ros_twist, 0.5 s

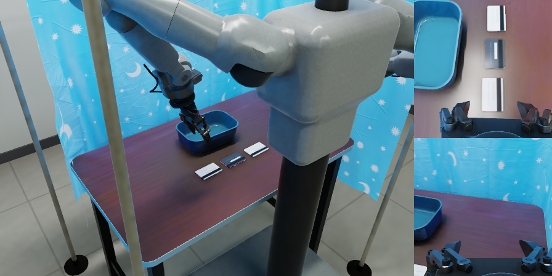R 297 -333 221, 79 22 -58, 27 -96 0, 89. L 301 154 169, 2 -34 -94, -100 -6 0, 76. Camera -535 718 865, 67 -47 -57, -58 -82 0

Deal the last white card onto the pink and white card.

finished: true
